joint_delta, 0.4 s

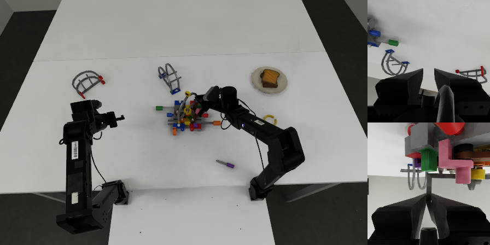R joints 21 94 56 14 -26 -11, 406 -54 108, 60 72 -34, -77 64 0, 8. L joints 12 60 65 -57 14 -1, 271 305 173, 64 -14 -76, -2 98 -20, 20. Camera -170 9 908, 49 0 -87, -3 -100 -2

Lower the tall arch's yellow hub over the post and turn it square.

R457594629398306377492 L500500500500500500501
